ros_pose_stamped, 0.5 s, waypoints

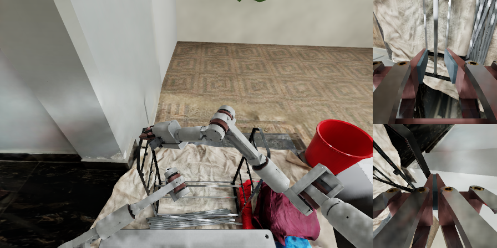R 537 160 561, 44 71 -55, 29 46 84, 0. L 516 82 224, 33 9 -94, -94 -1 -33, 27. Base. Camera 113 1 1051, 71 0 -71, 0 -100 0
right_pose: {position: {x: 0.5373, y: 0.1598, z: 0.5606}, orientation: {x: 0.242, y: 0.845, z: 0.458, w: 0.130}}
right_gripper: {position: 0.0000}
left_pose: {position: {x: 0.5162, y: 0.0818, z: 0.2241}, orientation: {x: -0.704, y: 0.689, z: -0.088, w: 0.149}}
left_gripper: {position: 0.0272}
base: {forward: 0.0000, left: 0.0000, turn_left: 0.000}

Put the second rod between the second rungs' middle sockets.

right_pose: {position: {x: 0.5393, y: 0.1598, z: 0.5686}, orientation: {x: 0.244, y: 0.853, z: 0.444, w: 0.128}}
left_pose: {position: {x: 0.5154, y: 0.0818, z: 0.2241}, orientation: {x: -0.703, y: 0.691, z: -0.086, w: 0.145}}
left_gripper: {position: 0.0283}
base: {forward: -0.0002, left: -0.0001, turn_left: 0.000}
